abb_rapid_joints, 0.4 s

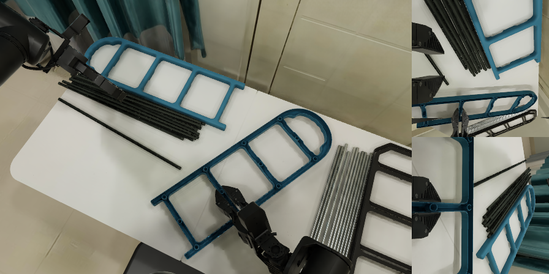R joints -36 -44 92 -106 -44 6 -16, 332 59 44, 42 71 -56, 86 -50 0, 16. L joints -64 62 -74 -48 47 45 -84, 441 429 166, 3 -73 -69, -38 -64 66, 35. Camera 150 28 888, 35 16 -92, 42 -91 0
T_ROB_R: MoveAbsJ [-36.0,-43.5,92.3,-106.1,-44.2,6.2,-15.6], vmax, fine, tool0;
T_ROB_R: g_MoveTo 15.8;
T_ROB_L: MoveAbsJ [-64.3,62.0,-73.8,-48.2,47.5,45.2,-83.7], vmax, fine, tool0;
T_ROB_L: g_MoveTo 34.7;

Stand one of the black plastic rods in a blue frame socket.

T_ROB_R: MoveAbsJ [-34.8,-41.9,92.7,-102.5,-43.2,4.1,-14.7], vmax, fine, tool0;
T_ROB_R: g_MoveTo 0.6;
T_ROB_L: MoveAbsJ [-67.8,62.4,-74.2,-54.9,33.9,47.0,-84.0], vmax, fine, tool0;
